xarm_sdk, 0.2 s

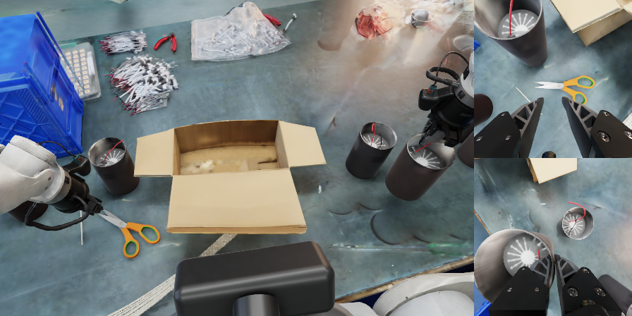R 402 -477 256, 10 10 -99, 92 -40 5, 5. L 403 321 133, 19 -15 -97, -56 -83 2, 32. Camera -4 21 849, 57 -8 -82, -14 -99 0
right.set_servo_cartesian([401.9, -477.0, 256.5, 177.0, -7.4, 67.0])
right.set_gripper_position(52)
left.set_servo_cartesian([403.3, 321.5, 132.6, 178.6, -13.9, -33.9])
left.set_gripper_position(335)

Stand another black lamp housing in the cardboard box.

right.set_servo_cartesian([422.6, -470.2, 297.0, 175.1, -6.9, 65.3])
right.set_gripper_position(0)
left.set_servo_cartesian([430.2, 344.9, 163.6, 178.9, -15.5, -31.5])
left.set_gripper_position(326)
